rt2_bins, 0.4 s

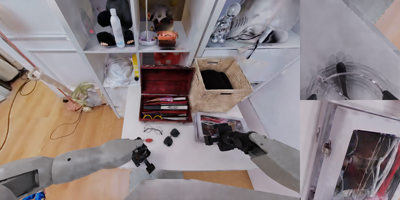R 325 -302 177, 34 -2 -94, 93 14 33, 80. L 227 117 19, -16 1 -99, -64 76 11, 51. Base. Head 0 58. Camera 160 60 804, 53 0 -85, 0 -100 0

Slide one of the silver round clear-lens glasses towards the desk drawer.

0 128 128 128 128 128 128 30 126 121 128 128 128 135 126 128 128 128 128 128
